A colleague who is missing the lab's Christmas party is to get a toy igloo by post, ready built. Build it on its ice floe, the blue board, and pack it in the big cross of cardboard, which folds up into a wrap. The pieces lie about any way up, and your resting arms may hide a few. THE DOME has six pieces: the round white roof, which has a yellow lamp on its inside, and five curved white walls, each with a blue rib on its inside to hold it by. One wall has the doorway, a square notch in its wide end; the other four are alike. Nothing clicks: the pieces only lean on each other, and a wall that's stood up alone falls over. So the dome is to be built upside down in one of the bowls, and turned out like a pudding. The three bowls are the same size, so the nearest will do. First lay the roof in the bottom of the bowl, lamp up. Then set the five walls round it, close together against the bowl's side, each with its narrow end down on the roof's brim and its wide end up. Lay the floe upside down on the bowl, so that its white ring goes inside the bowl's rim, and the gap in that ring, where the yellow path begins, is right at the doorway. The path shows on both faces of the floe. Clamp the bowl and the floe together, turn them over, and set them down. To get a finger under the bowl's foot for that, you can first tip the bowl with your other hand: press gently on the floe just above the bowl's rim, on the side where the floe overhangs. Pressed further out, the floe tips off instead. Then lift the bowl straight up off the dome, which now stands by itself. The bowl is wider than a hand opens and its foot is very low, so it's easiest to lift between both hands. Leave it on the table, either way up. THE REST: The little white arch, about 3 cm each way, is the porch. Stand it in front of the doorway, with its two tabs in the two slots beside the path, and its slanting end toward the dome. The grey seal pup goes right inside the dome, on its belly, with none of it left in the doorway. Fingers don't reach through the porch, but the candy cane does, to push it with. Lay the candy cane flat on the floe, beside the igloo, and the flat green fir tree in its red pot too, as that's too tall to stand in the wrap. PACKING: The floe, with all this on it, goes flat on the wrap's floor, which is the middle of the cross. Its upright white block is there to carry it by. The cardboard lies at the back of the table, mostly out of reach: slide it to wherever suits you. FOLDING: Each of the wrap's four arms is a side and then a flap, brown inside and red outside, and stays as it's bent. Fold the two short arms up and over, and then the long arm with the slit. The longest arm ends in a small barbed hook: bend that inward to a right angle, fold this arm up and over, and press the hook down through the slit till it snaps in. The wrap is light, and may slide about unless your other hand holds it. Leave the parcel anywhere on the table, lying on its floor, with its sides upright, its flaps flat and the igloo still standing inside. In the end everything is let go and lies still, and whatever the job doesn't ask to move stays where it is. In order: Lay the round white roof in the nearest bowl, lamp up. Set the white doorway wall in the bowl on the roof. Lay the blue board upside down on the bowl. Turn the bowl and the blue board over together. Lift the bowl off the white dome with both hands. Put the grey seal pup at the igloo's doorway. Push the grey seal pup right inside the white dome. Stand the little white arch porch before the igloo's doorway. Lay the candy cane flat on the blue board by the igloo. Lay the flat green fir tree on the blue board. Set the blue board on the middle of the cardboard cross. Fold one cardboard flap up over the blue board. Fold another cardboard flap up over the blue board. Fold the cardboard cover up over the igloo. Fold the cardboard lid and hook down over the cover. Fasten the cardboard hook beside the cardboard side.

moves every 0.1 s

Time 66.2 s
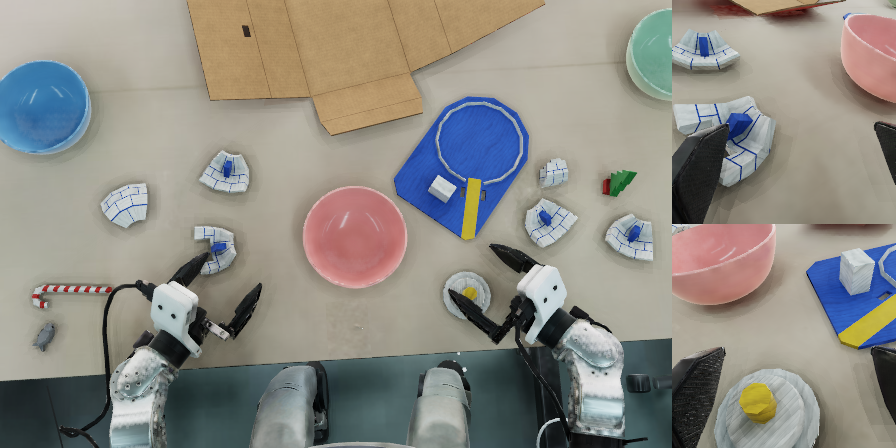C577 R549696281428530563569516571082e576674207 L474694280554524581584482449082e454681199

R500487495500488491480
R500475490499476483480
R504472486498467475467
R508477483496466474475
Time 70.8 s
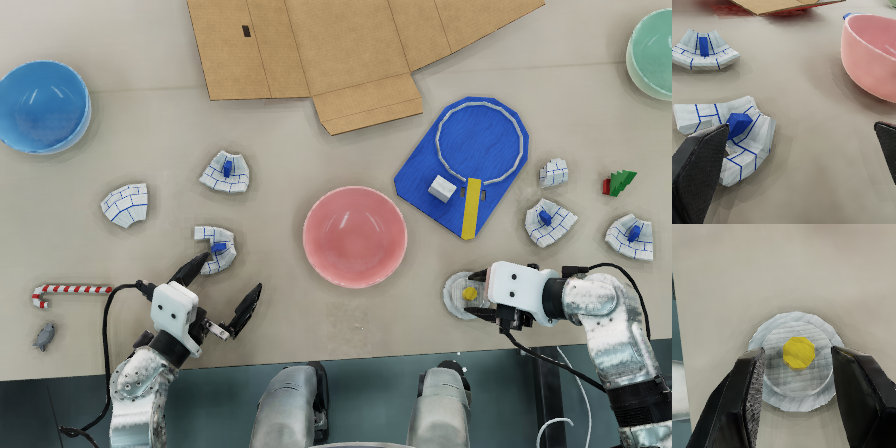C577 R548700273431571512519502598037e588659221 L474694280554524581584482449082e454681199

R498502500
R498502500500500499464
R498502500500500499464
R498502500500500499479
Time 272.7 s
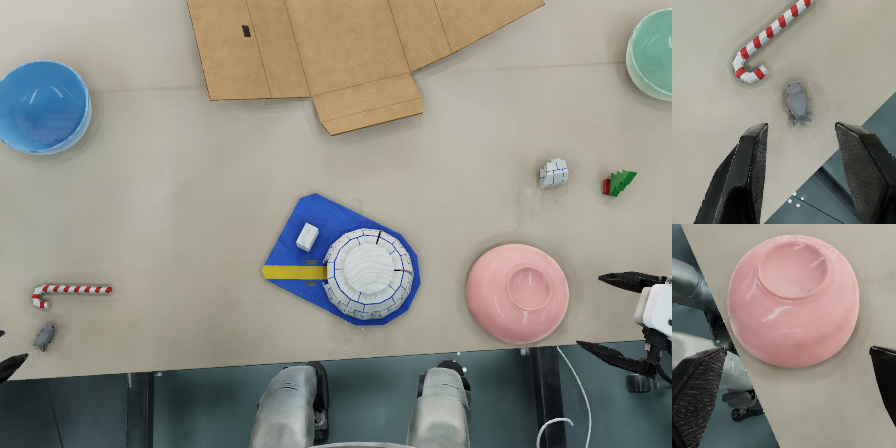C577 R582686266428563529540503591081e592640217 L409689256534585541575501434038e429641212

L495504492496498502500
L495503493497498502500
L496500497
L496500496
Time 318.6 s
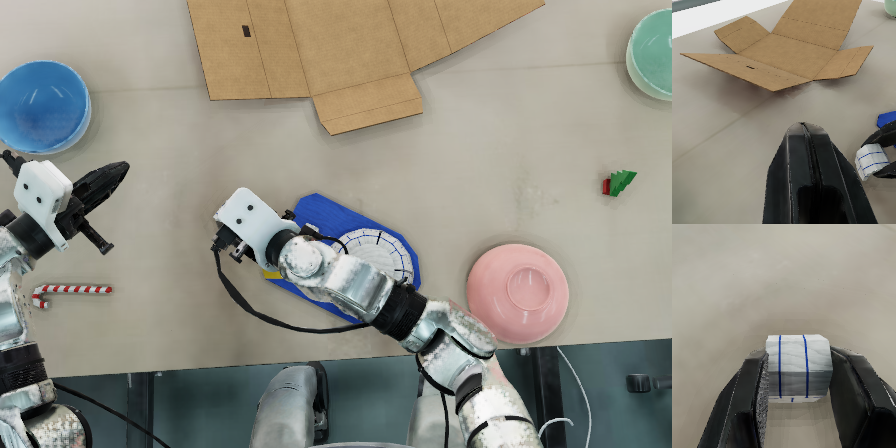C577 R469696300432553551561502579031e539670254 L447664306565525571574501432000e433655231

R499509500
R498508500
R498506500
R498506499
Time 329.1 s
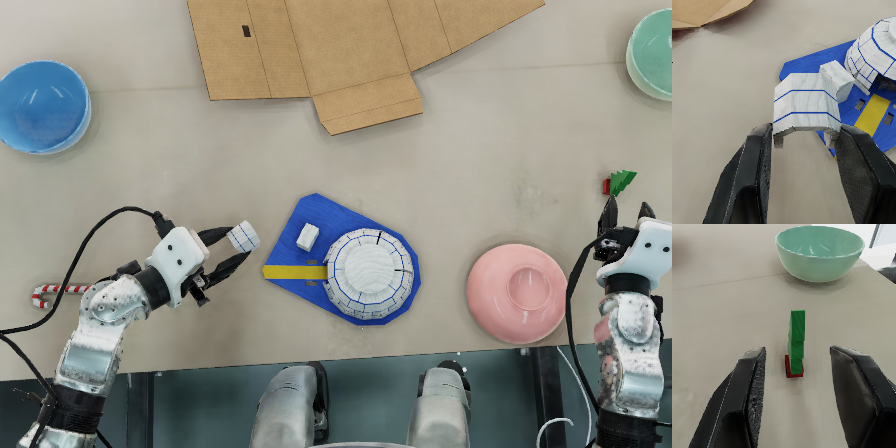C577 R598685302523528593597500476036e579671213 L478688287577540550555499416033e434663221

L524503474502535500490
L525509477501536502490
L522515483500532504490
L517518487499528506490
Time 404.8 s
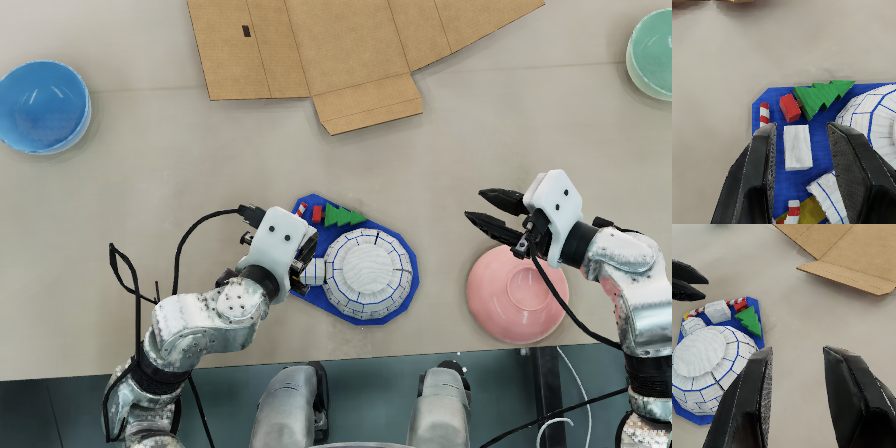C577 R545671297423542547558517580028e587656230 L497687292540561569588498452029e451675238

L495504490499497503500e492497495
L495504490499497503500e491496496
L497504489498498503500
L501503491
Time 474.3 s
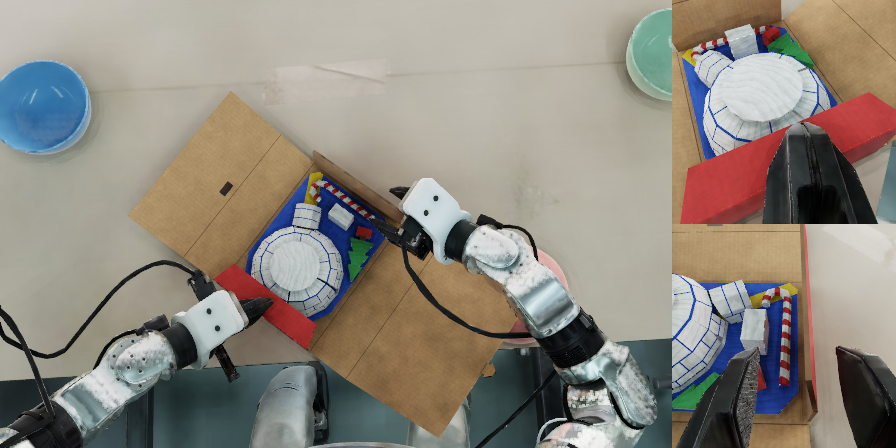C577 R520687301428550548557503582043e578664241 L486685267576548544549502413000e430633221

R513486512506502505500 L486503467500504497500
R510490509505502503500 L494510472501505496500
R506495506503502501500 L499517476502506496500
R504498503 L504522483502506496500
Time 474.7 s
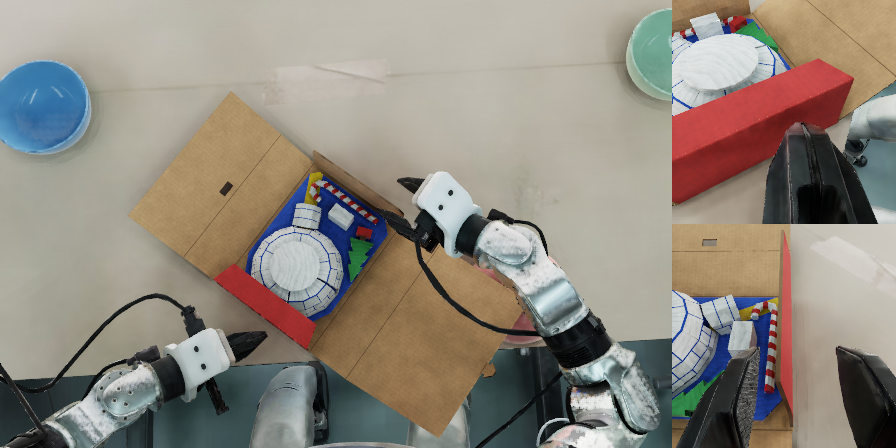C577 R521685303426545551558502582043e579664240 L485688257581544539543501410000e430634219

R504499503 L505523488501505497500
R504499503 L506520497500503499500
R503499503 L505517503
R503499502 L504512506
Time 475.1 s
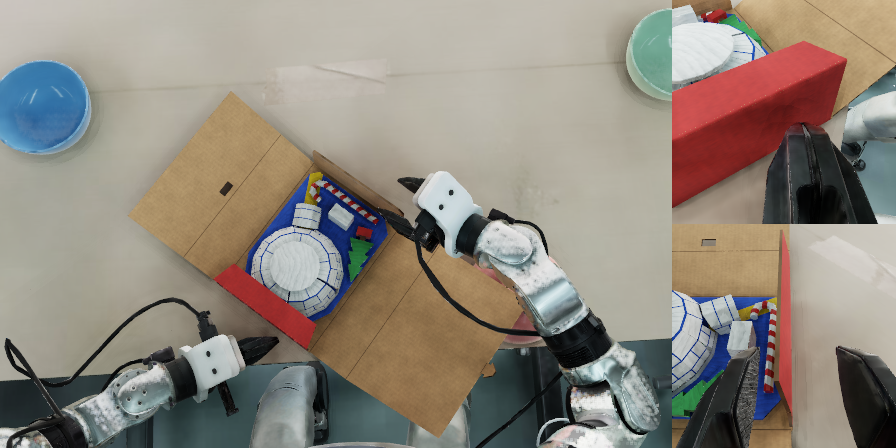C577 R522685303427545551558502582043e579664240 L488694257584541536539501408000e430640223

R503499502 L504508508
R503499502 L502504506
R503498502 L502503506
R503498502 L503503506
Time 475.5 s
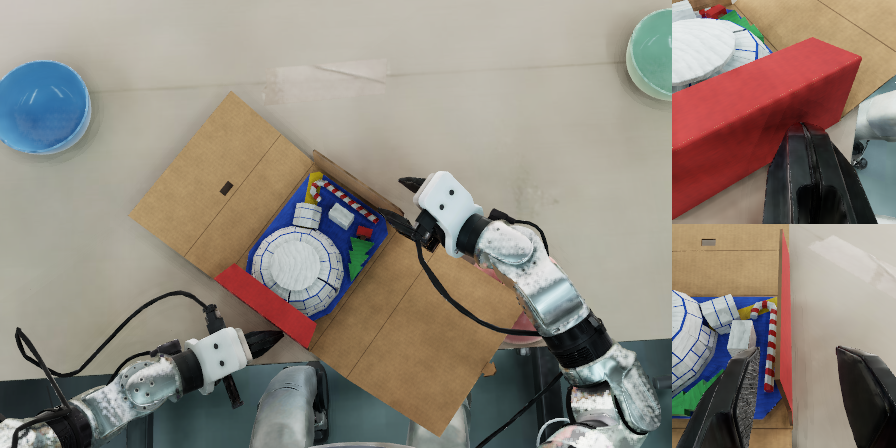C577 R522685303427545551558502581043e579664240 L489695258584542536539501408000e430641225

R502498502 L504502507
R502499502 L504502507
R502499502 L504502507
R502499502 L504501507
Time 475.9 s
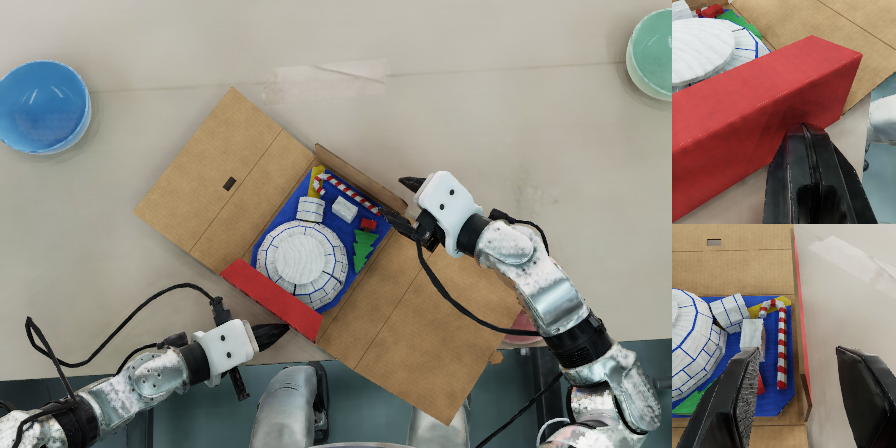C577 R522685303427545551558502581043e579664240 L491695261584542536539501408000e430642226

R502499502 L502501505
R502499502 L500501503
R502499502
R501499501
hold
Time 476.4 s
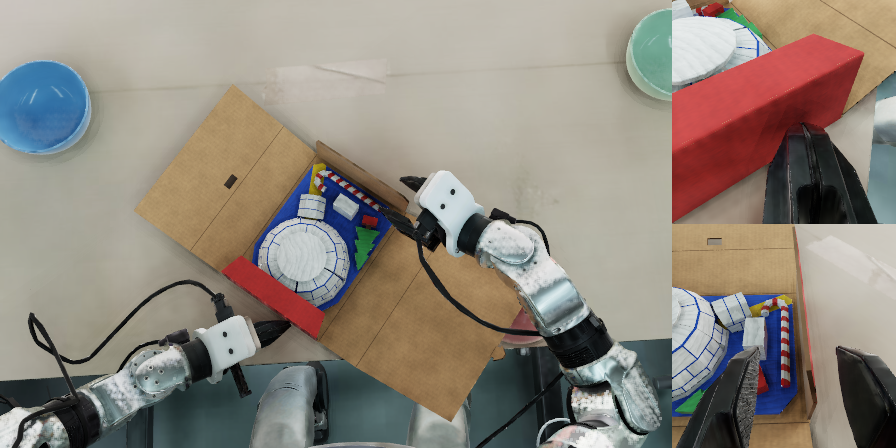C577 R522685303427545552558502581043e579664240 L492695262583542536539501408000e430643227

hold
hold
hold
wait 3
R497500499
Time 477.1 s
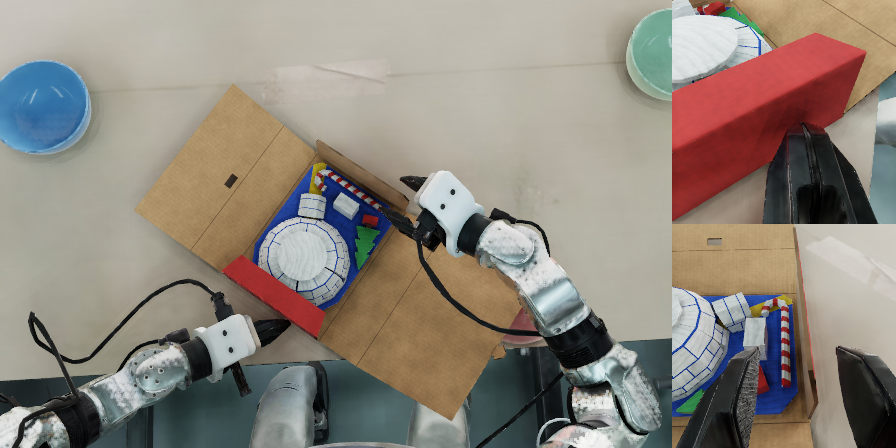C577 R522685303427545552559501581043e579664240 L492696262583542536540501408000e430643227

R495500497500498500500
R492500495
R490501493499497500500
R491501494
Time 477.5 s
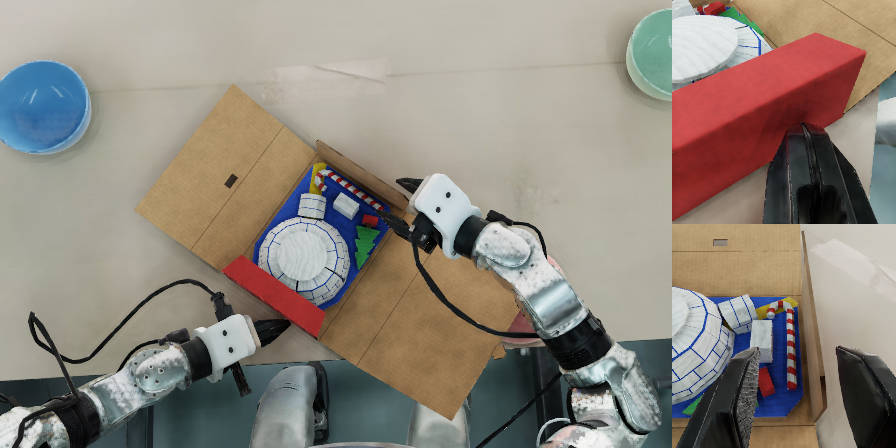C577 R521684302427545551557500582043e579664240 L492696262583542536540501408000e430643227

R491502495498498499500
R492502495
R492503495497499499500
R492503495497499499500
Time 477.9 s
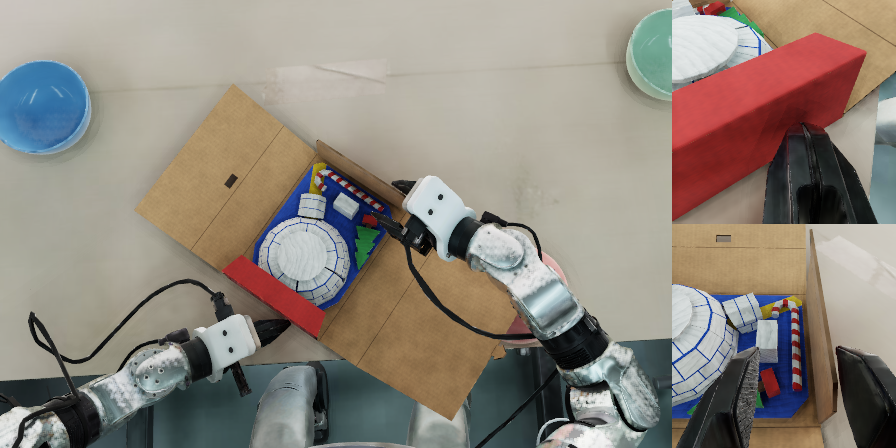C577 R519684301428548551557499582043e578664241 L492696262583542536540501408000e430643227

R491504494497499499500
R491505494497499500500
R490505493496498500500
R489506492495498500500
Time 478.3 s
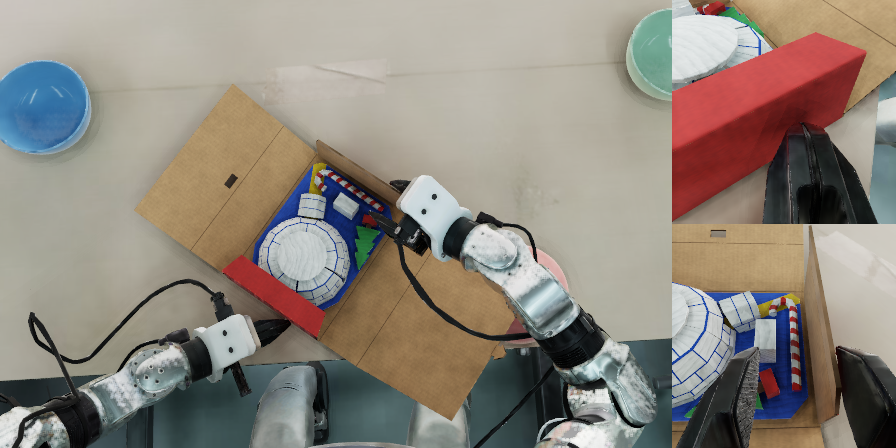C577 R519685302430549552559497581043e578664242 L492696262583542536540501408000e430643227

R489507491495497500500
R488508490495497501500
R488509489495496501500
R489511489495496501500
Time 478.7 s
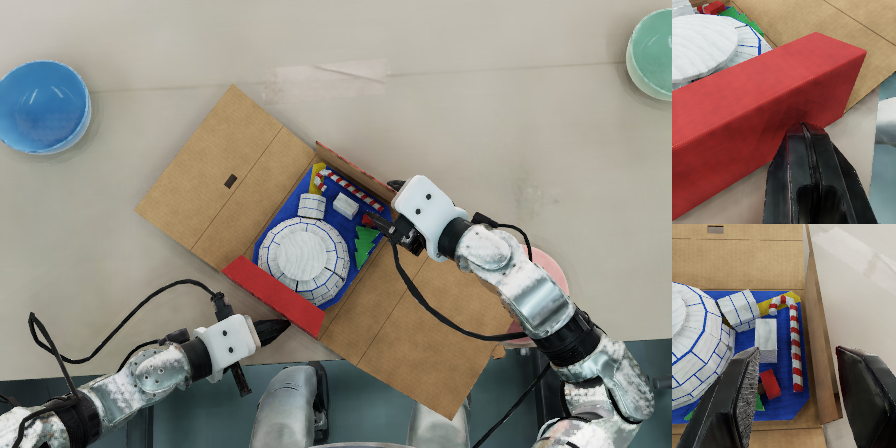C577 R518686302432551553559496580043e577664243 L492696262583542536540501408000e430643227

R490513488494496500500
R490514488494496500500
R490516488494496500500
R491514489494496500500
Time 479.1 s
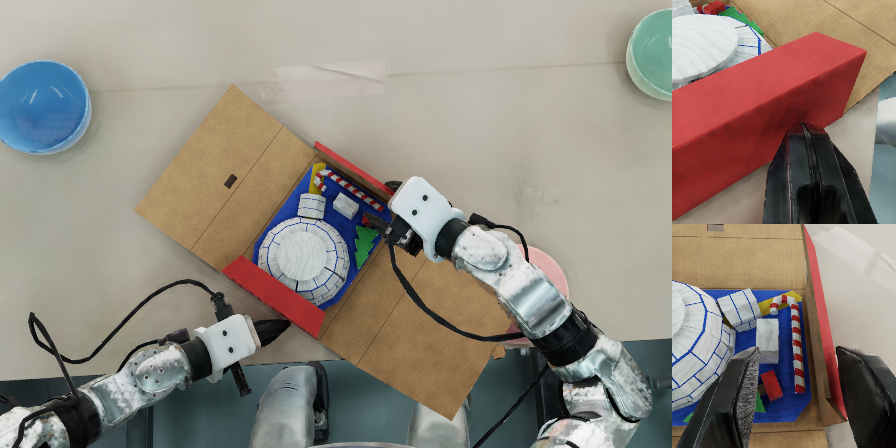C577 R517686302432551553559495580043e577664243 L492696262583542536540501408000e430643227

R492513489494496501500
R493513488494497501500
R493512488494497501500
R493512488494497501500
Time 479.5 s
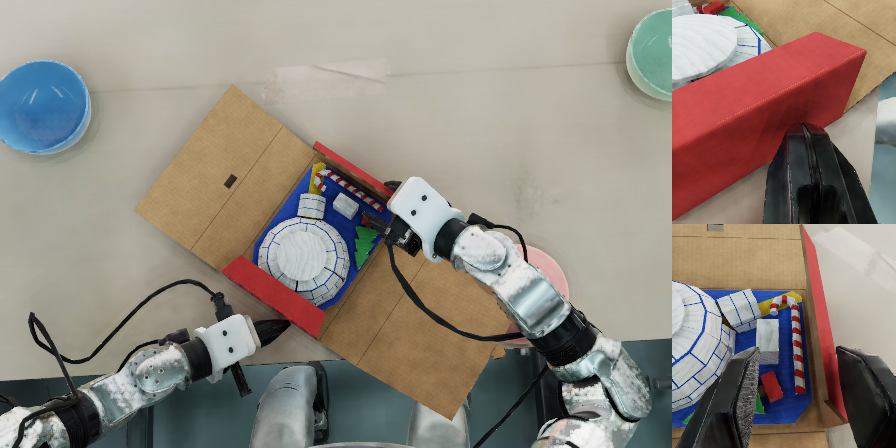C577 R517686302432551553559495580043e577664243 L492696262583542536540501408000e430643227

R492513488493496501500
R492513488493496501500
R493513488493496501500
R493512488494496501500
R493512488494497500500
R496507491494496501500
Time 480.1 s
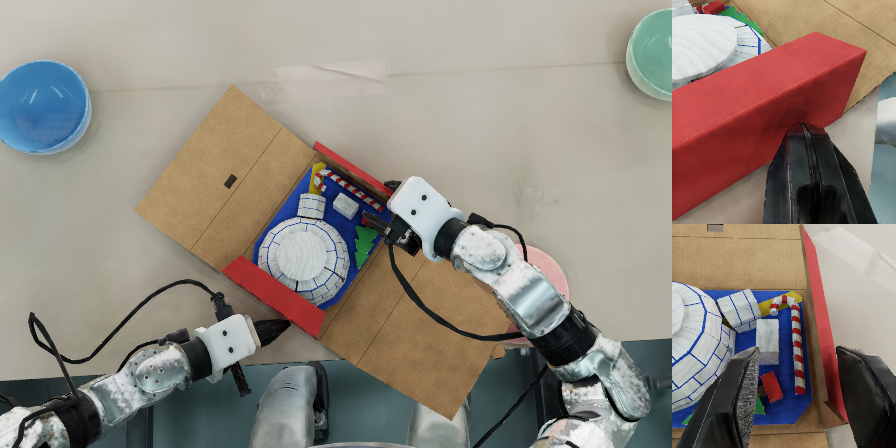C577 R517686302432551553559495580043e577664243 L492696262583542536540501408000e430643227

R500502494495496502500
R502499496495496503500
R504496499496497504500
R502494500497498503500
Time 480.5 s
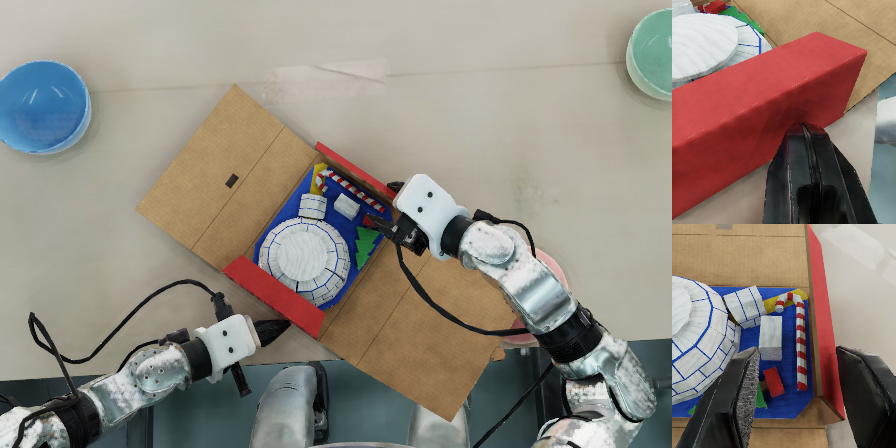C577 R519686301430552548556499583043e577663243 L492696262583542536539501408000e430643227

R501491502
R498492500
R497496497
R494498494
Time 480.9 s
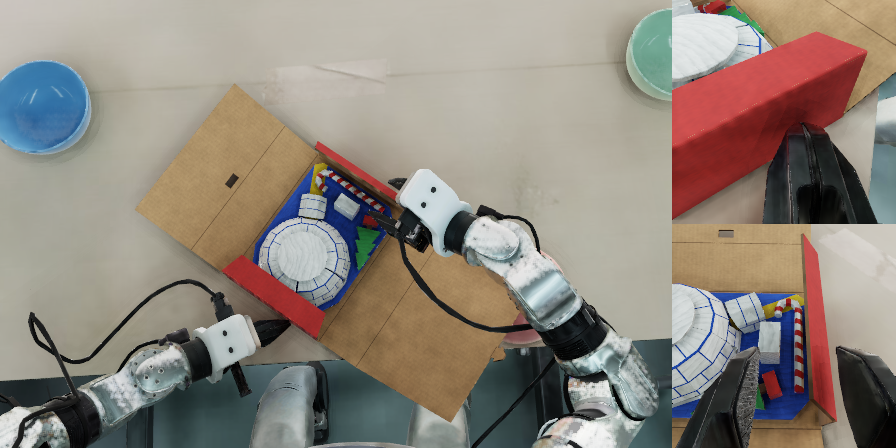C577 R519684302429552548556500583043e577662244 L492696262583542536539501408000e430643227

R493498492
R492500492
R492502491
R492503491
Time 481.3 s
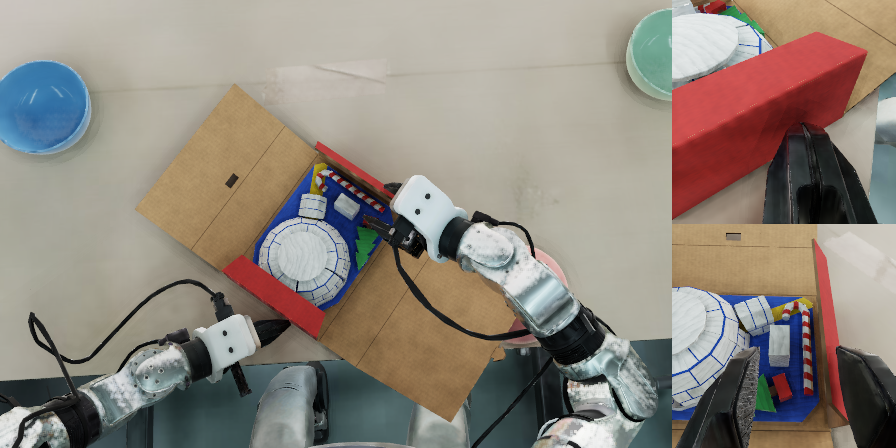C577 R517683300430552549556499583043e577663243 L492696262583542536540501408000e430643227

R492504491498500501500
R492505492497499500500
R492507491496498500500
R492509491495498501500
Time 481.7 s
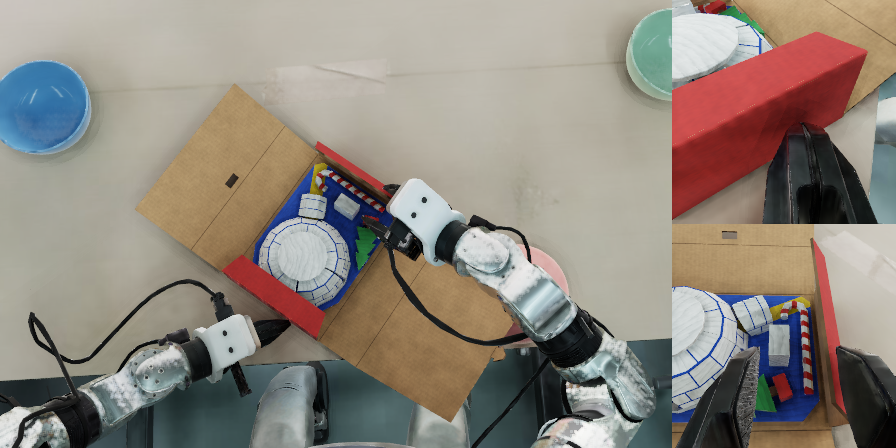C577 R517683300432552551558497581043e577663243 L492696262583542536540501408000e430643227

R492511491495497501500
R493512492495497501500
R494513494496498501500
R495514495496498500500
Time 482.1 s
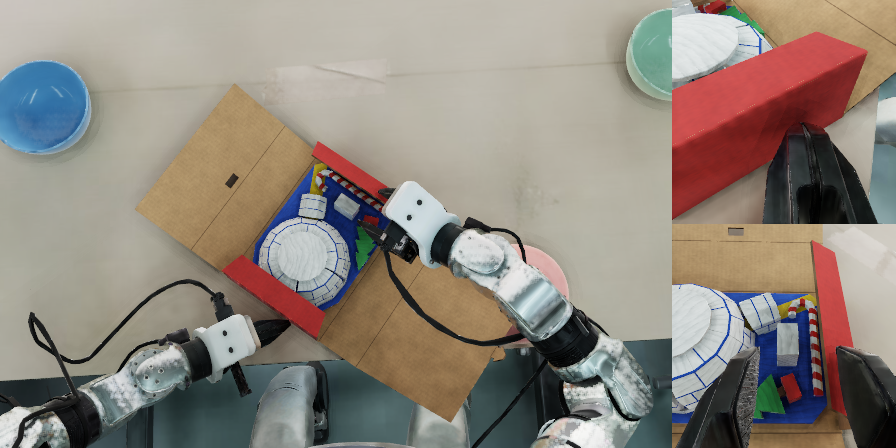C577 R515685299430553549557498582043e577664243 L492696262583542536540501408000e430643227

R497514496497499500500
R499515496497499500500
R500515496497499500500
R500513496496499499500
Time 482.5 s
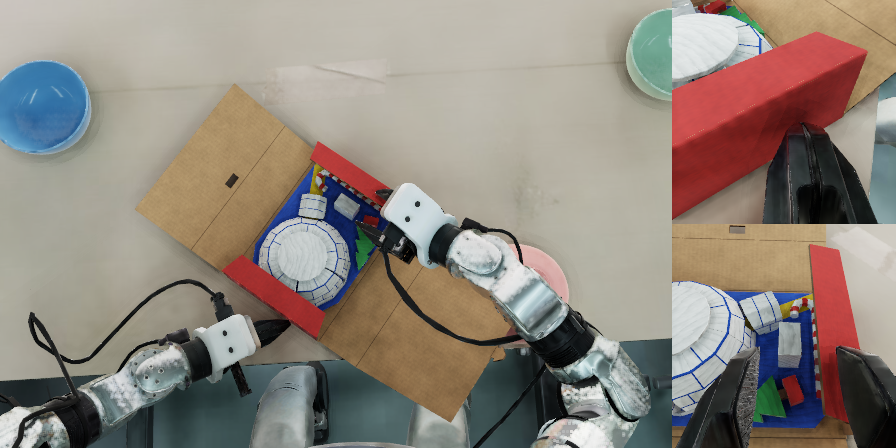C577 R515686299429552549556498583043e576665243 L492696262583542536540501408000e430643227

R500512496496500499500
R500511495496500499500
R500510496496500499500
R500511495496500499500
R500511495496500499500
R500511495496500499500
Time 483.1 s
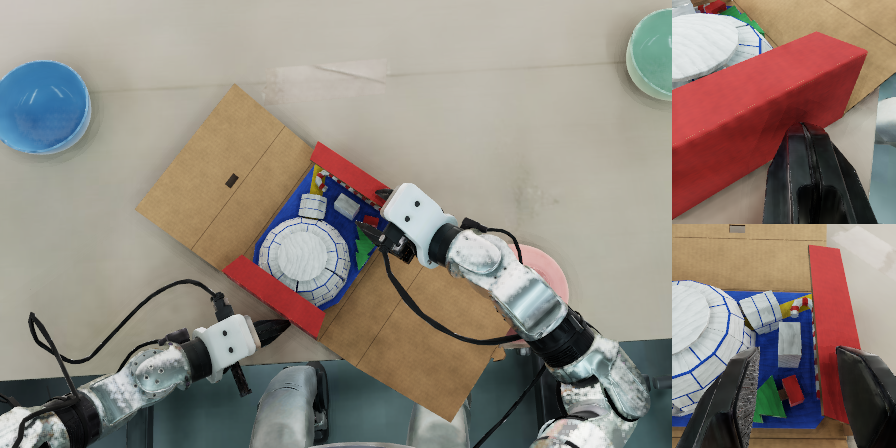C577 R515687299429552549556499583043e576665243 L492696262583542536540501408000e430643227

R500511495496500499500
R500511495496500499500
R500509496496499499500
R501507496497499499500
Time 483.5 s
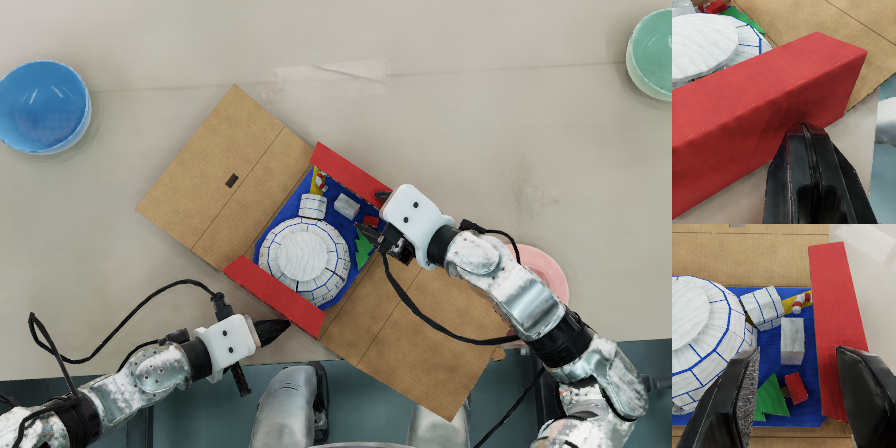C577 R515688299430553548556500583043e576665243 L492696262583542536540501408000e430643227

R500504497
R500503498
R500503498
R500503498
R500503498
R501494498 L494497494500500499500
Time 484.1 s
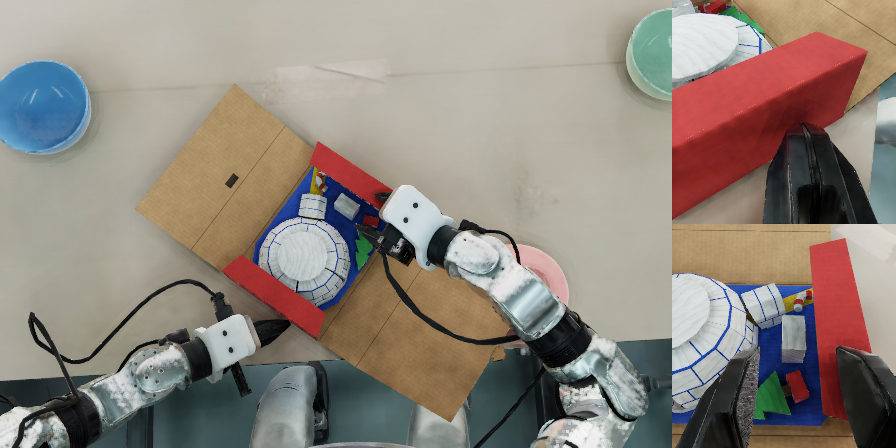C577 R515688298430553547556500583043e576665243 L491695262583542537540501408000e430642226

R502485497 L487494489499499499500
R509475492 L474494492495496498514
R513466489 L467495497491493496510
R508469493503500503500 L473498502492492496506
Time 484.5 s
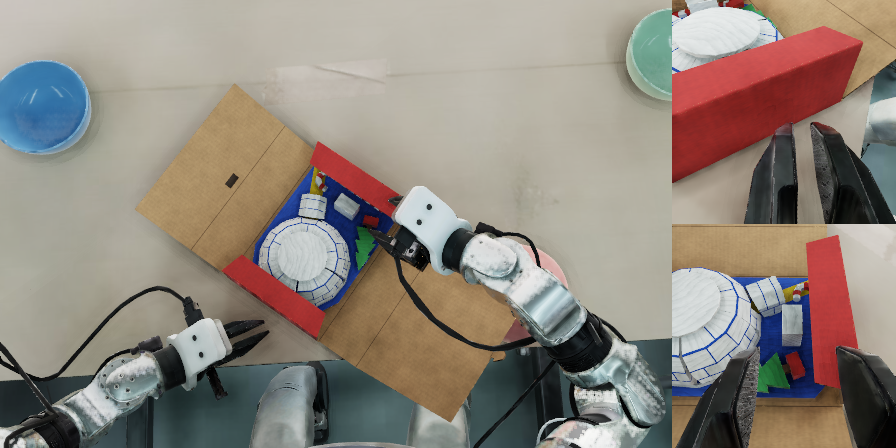C577 R519683295432557546556501583043e580662241 L483692261582541540545496411010e430638223

R510475486504500505478 L473499505492492496511
R516477480505501506478 L470499507491492496511
R519473476506501506489 L465499509490490496506
R518470477508500507487 L467500512490489496514
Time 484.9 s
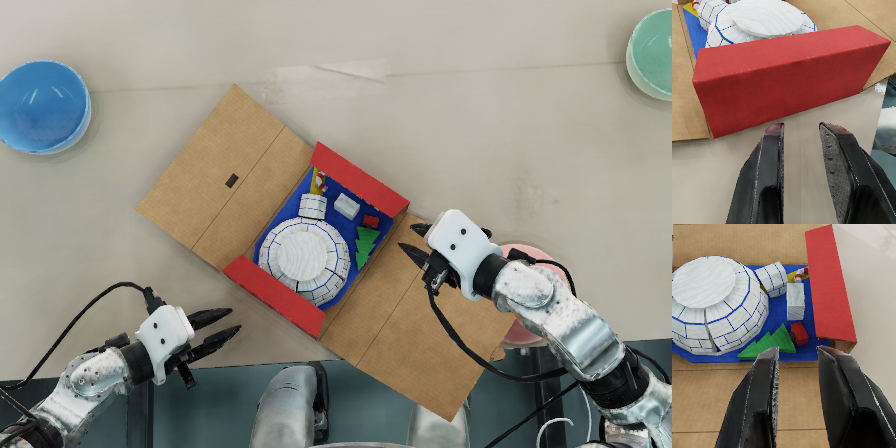C577 R527680287432555548559503581018e585659231 L474691264581539544552486416023e430637221

R520473476508500507488 L469501514490489496513
R522474477509500507494 L468502516489489497507
R514475486509499506500 L476502512492492498500
R517476488510500504500 L477501514492492498514
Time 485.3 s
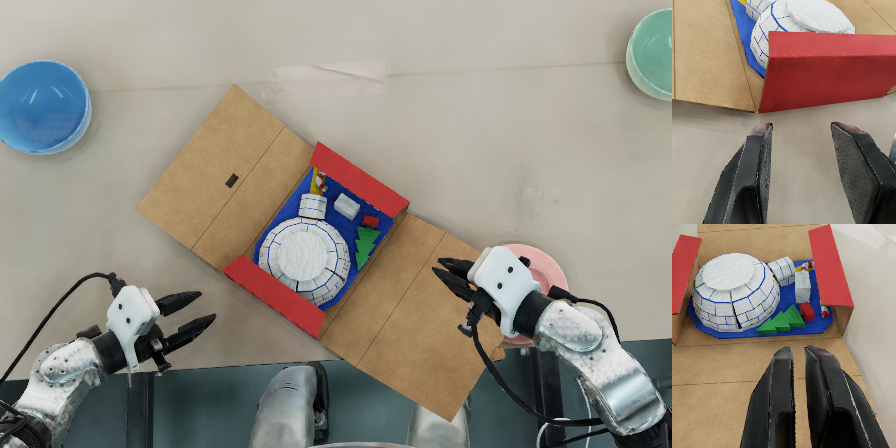C577 R535676278428549550560505580008e589656216 L466691268578540548559475424036e430637221

R523481485509500503500 L475500515492491497513
R529483480509501503500 L472500519491490496507
R521482488509500502500 L478500514493492497500
R521485486509500501493 L480500514493492497507
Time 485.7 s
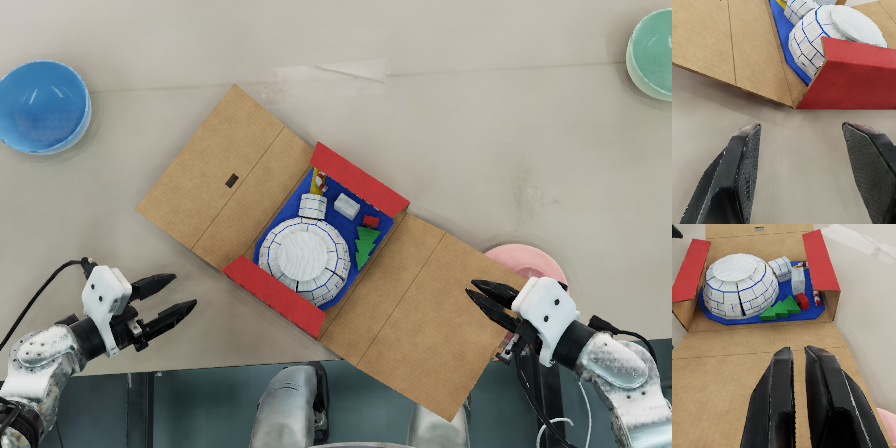C577 R544672272427543553561505579004e587655202 L458690274576540552565466432048e430638223

R523489480508500502493 L479500515493492497507
R530493475506502502500 L476500518492491496500
R520493485506501500500e490495478 L482500512495494498500
R519495483506500500500 L484499512495494498500
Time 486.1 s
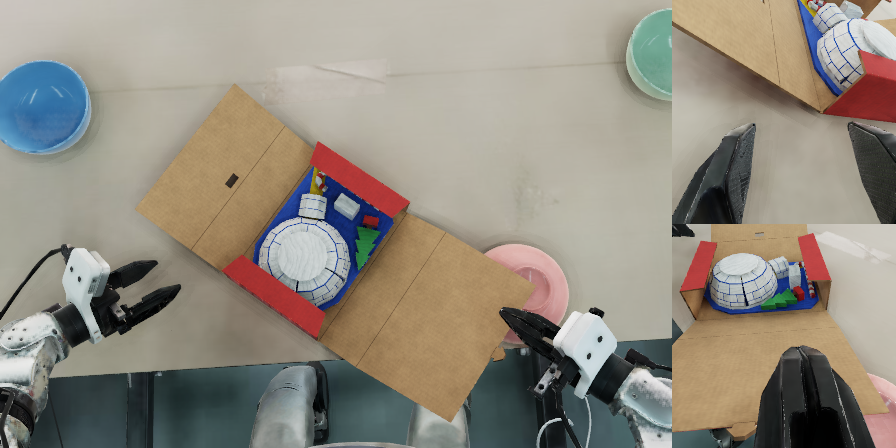C577 R552671265427538557562504578000e582655192 L453691279573541554568459440052e430639225

R520498476505500501500 L485499514495494498500
R525500471505501502500 L484499517495493497500
R524508472505501501500 L480500520494491497500
R522514475505501500500 L479499522493491497500
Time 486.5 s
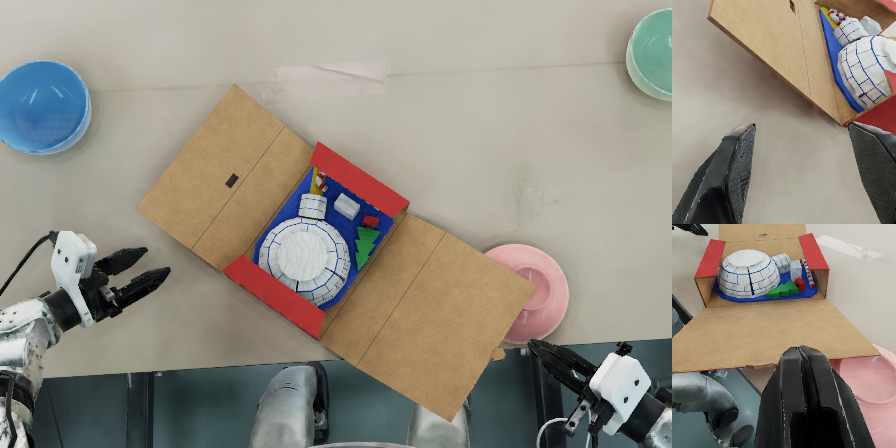C577 R560673256426532560564503577000e576657185 L449691285571542556570452447052e430641228

R514513482 L482498516495493498500e502511505
R506516490 L487498508497495499500e500508498
R501518496 L492496503
R500520499e501502502 L497494504
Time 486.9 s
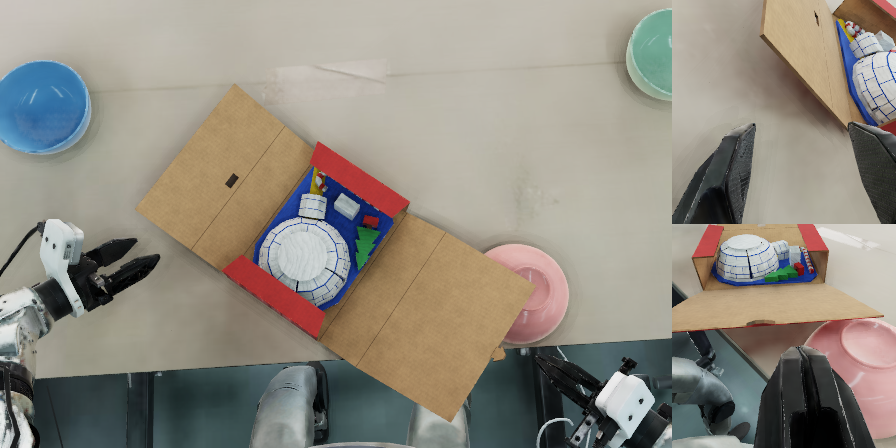C577 R562679253427531560564502577000e573660184 L446691287569542558571449452052e431644229

R499517499e503498501 L496498501
R499510499 L496500500
R499507499 L496500500
R499506500 L496500499
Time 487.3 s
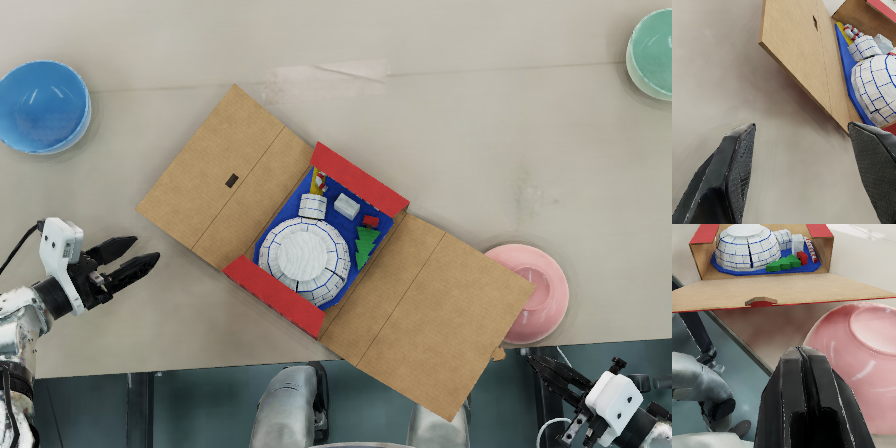C577 R562683253426532560564502577000e574660185 L446690288569542558571449452052e431644229

R499507500 L496500499
R499507500 L496500500
R499507500e503498501 L496500500
R499507501e504497501 L495500499e499504496
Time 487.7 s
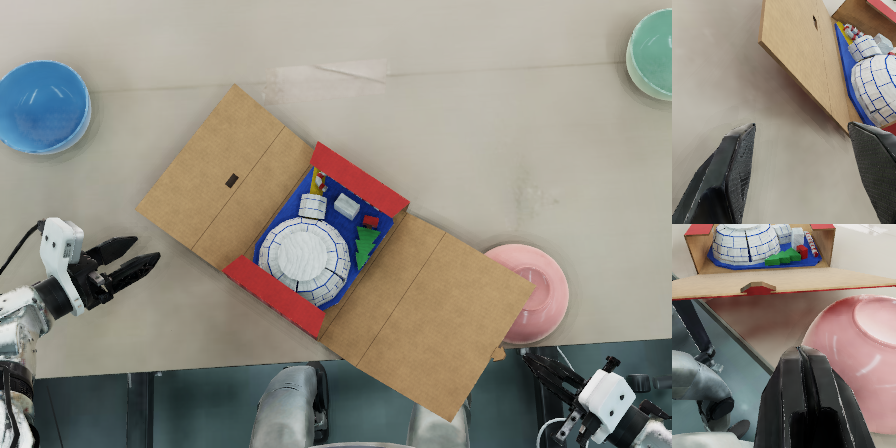C577 R561686253427532560564502577000e573661185 L446691288569542558571449452052e431644229

R499505500 L495500500e499505495
L495497502
L496495504
L496498501
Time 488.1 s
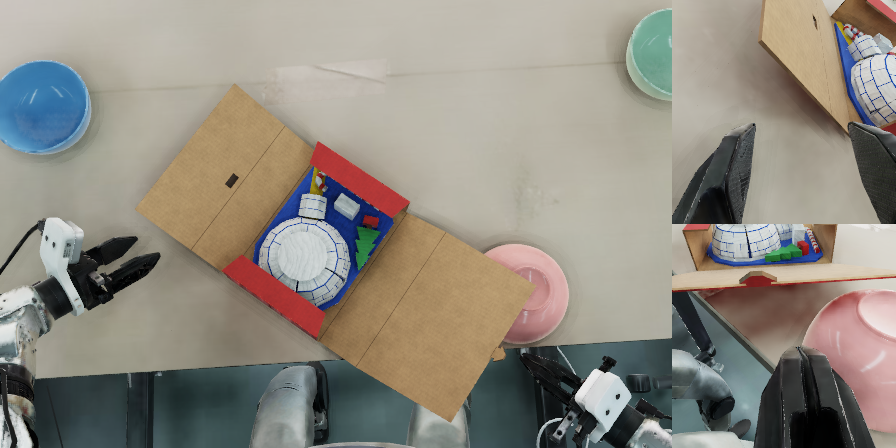C577 R561688253427532560564502577000e574661186 L446690288570542558571449452052e431645228

R501498500 L495499500
L496500499
L496500499
L496500499
L496499499
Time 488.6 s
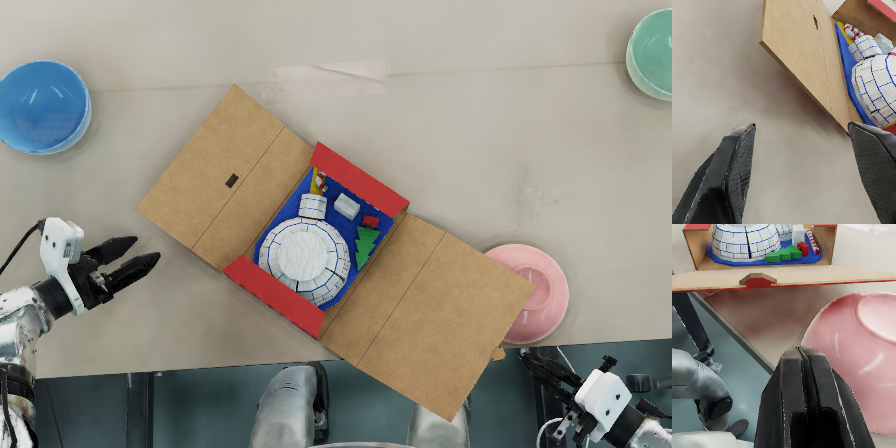C577 R561687253427532560563501577000e574660186 L446691288569542558571449452052e431645228

L496499499
L495499499
L494500499
L494500499
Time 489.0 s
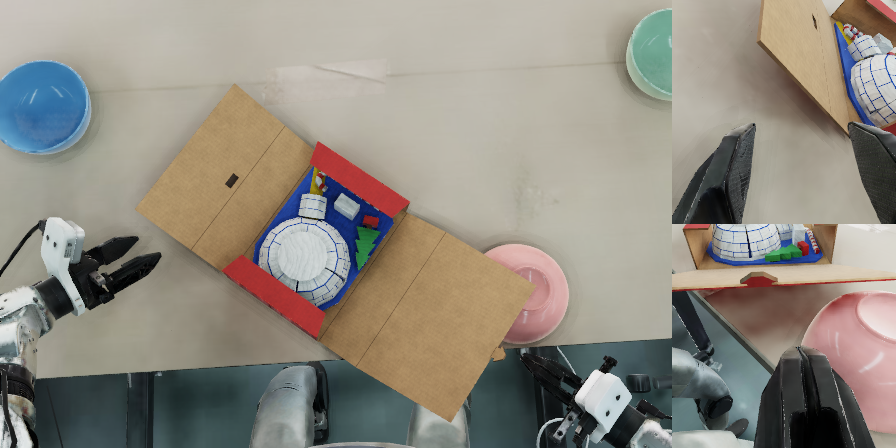C577 R561687253427532560563501577000e574660186 L446691288570542558571449452052e431645228

L494499499
L495499499
L495499499
L495499499
L495499499
L496499500
L497500500
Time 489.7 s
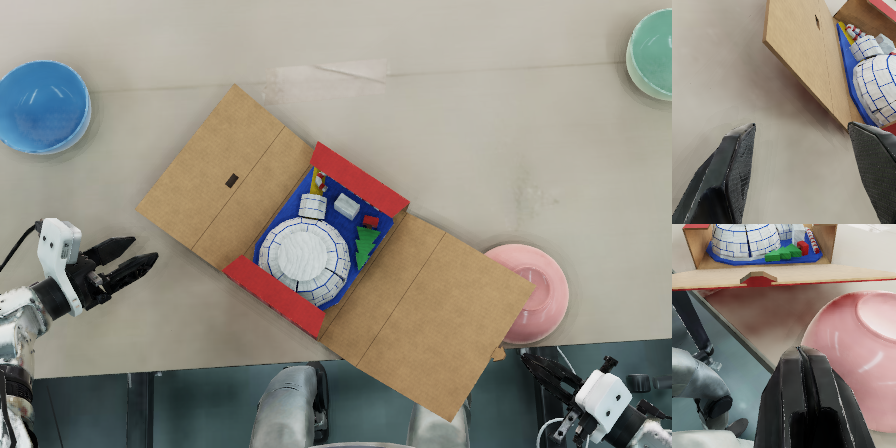C577 R561687253427532560564501577000e574660186 L445690288569543559572449453052e431645228

hold
hold
hold
hold
R493501506 L507501505
